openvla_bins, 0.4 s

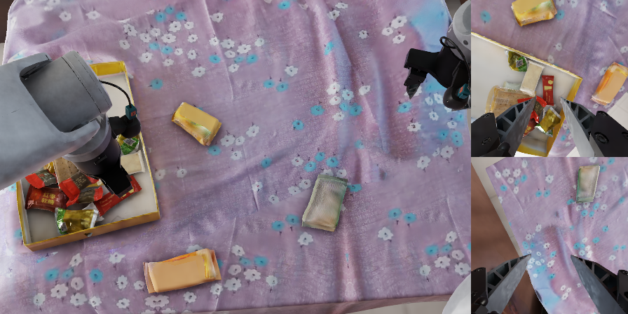R 315 -90 759, 0 38 92, -95 -30 12, 65. L -203 33 769, -1 37 93, 62 73 -28, 43. Camera 825, 0 -38 -93

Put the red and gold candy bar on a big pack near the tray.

128 128 128 128 128 128 202 131 138 155 129 128 126 132
